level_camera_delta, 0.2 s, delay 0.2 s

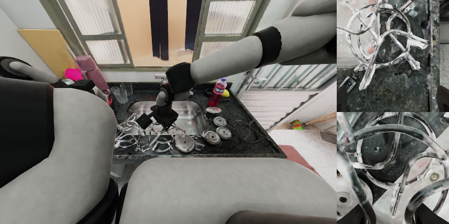R -19 351 252, -5 100 -6, -66 2 75, 43. L -297 271 256, 43 90 -1, 0 0 -100, 80. Base. Camera 488, 1 72 69, 100 -1 0

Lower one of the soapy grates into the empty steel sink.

R534480534501518500457 L500500500500500500500 B500500500
